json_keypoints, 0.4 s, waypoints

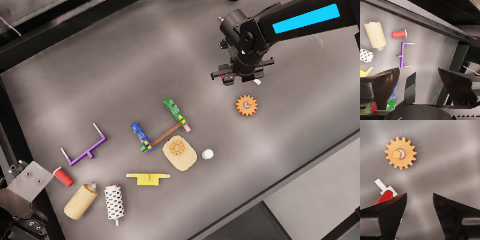R 402 -255 113, -6 4 -100, 38 92 1, 40. L 444 312 312, 46 6 -88, 87 17 47, 71. Camera 298 22 767, 16 -11 -98, -58 -81 -1
{"right": {"points": [409.6, -259.0, 233.0, 390.3, -282.5, 113.1, 413.4, -226.7, 113.6]}, "left": {"points": [388.7, 305.2, 418.1, 483.7, 320.4, 333.3, 405.0, 304.6, 290.8]}}

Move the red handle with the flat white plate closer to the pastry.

{"right": {"points": [413.1, -350.4, 210.2, 396.7, -375.4, 90.2, 427.5, -324.4, 90.1]}, "left": {"points": [388.7, 305.2, 418.2, 483.8, 320.4, 333.3, 404.9, 304.5, 290.9]}}
